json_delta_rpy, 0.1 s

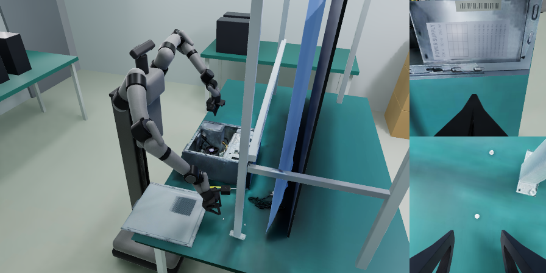R 486 -266 70, 51 12 -85, 26 -97 2, 47. L 259 324 216, -2 0 -100, -100 -1 2, 0. Camera 774 -1207 1153, -29 77 -56, 93 36 0

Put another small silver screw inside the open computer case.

{"right": {"position": {"x": 2.2, "y": 0.7, "z": -3.9}, "rotation": {"roll": 0.1, "pitch": 0.0, "yaw": 0.2}, "grip": 0.52}}
